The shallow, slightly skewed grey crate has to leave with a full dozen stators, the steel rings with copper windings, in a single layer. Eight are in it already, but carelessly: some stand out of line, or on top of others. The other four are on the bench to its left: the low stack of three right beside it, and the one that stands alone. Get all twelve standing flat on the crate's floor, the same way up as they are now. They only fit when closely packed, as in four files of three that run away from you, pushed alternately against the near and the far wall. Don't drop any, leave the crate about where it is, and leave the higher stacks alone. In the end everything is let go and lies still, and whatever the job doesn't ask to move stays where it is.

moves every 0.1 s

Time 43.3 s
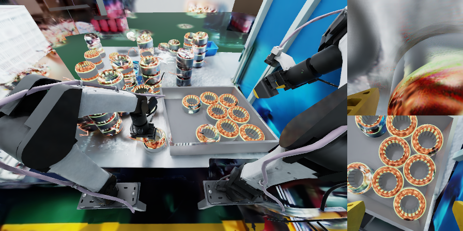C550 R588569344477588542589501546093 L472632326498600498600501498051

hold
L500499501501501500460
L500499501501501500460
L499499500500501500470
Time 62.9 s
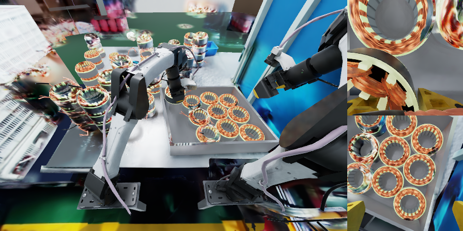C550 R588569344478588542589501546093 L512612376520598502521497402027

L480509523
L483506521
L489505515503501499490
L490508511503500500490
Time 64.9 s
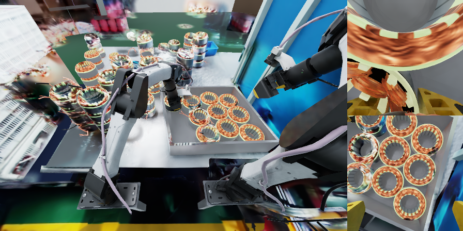C550 R588569344478588542589501546094 L510629378523597500521495402027

L487516511
L493508506501500501518
L499500501500500501518
L499500502500500501515
L496503496497499501500
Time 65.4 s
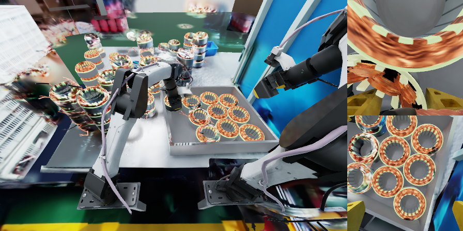C550 R588569344478588542589501546094 L510628381523597504520499402043

L495496496497499501500
L495486495497499501500
L494469495497499502500
L492459495497499502500
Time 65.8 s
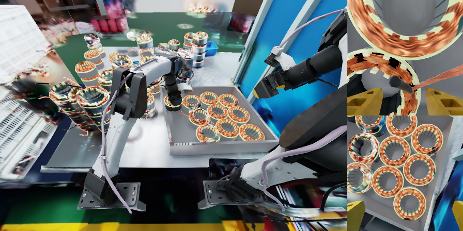C550 R588569344478588542589501546094 L510621380523597504520499402044

L480466492497500504500
L467482488496500506500
L443500480493501511500
L426507475491502514500
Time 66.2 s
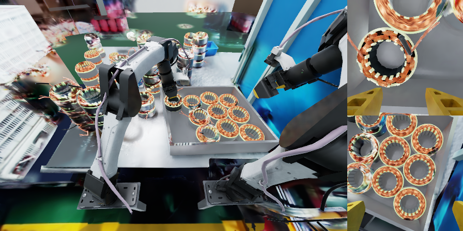C550 R588569344478588542589501546094 L503605379521597508521504402044

L418510471490503516500
L418512470490504517500
L429515470490505515505
L440516471489505514505
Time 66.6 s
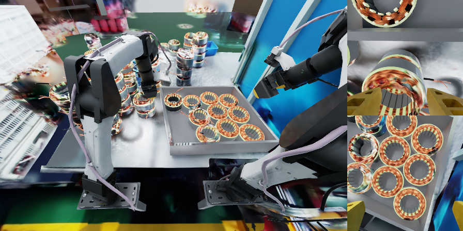C550 R588569344478588542589501546094 L477600373507599508519506402047

L456519475489504511500
L467520478489503509500
L479522480489503506500
L487523483489502504500
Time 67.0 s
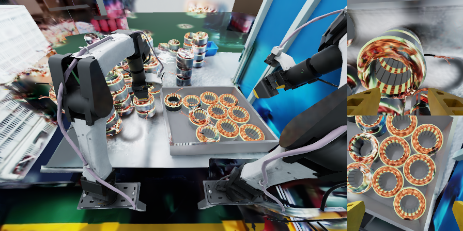C550 R588569344478588542589501546094 L468599370501600508516507402048

L491522484489501503500
L493522485489500502500
L493522485489500502500
L493523485489500502500
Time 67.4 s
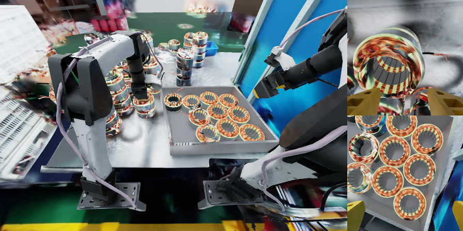C550 R588569344478588542589501546094 L467600369500600506515506401048

L495519488491499502500
L498514493493500501500
L499511496495500501500
L500510499497500500500
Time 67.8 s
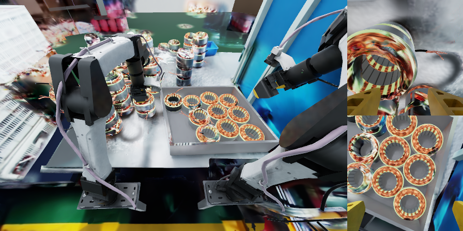C550 R588569344478588542589501546094 L466602367499600501515501401048

L500509500
L500508499
L501505500
L501502500
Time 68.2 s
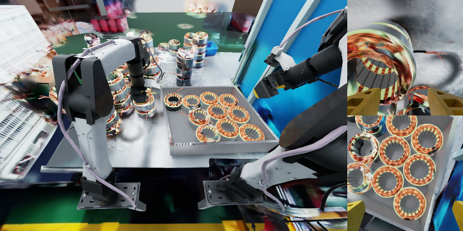C550 R588569344478588542589501546094 L466604366498600499515499401048

hold
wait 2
L501509500
L502518500
L502528501
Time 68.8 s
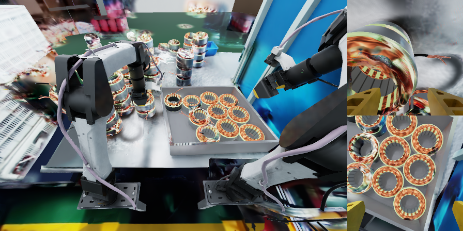C550 R588569344478588542589501546094 L466609367498600498515499401048

L502531501
L502526500
L502520499
L503511500
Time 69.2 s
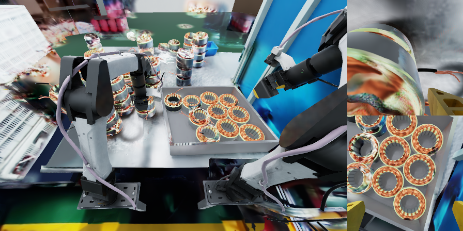C550 R588569344478588542589501546094 L466617366498600498515498401048

L503505500
L503501501
L503500501
L503500502
L503500502
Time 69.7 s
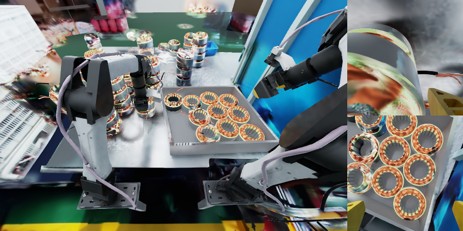C550 R588569344478588542589501546094 L466618366498600498515498401048

L503500501
hold
hold
hold
hold
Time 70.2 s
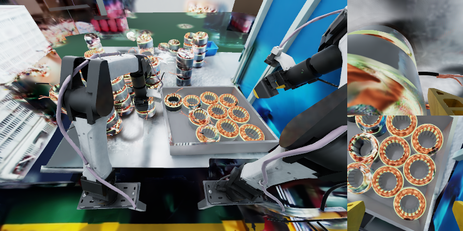C550 R588569344478588542589501546094 L466618367499600498515499401048

L500500500499500500460
L500500500499500500460
L500499501500500500473
L500499503501500500475
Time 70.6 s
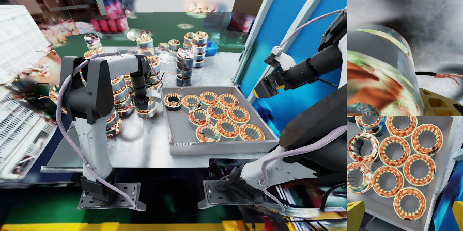C550 R588569344478588542589501546094 L466618366499600497516497401025

L500499503501500500475
L500499502501500500475
L500489502
L500478502
L500462503
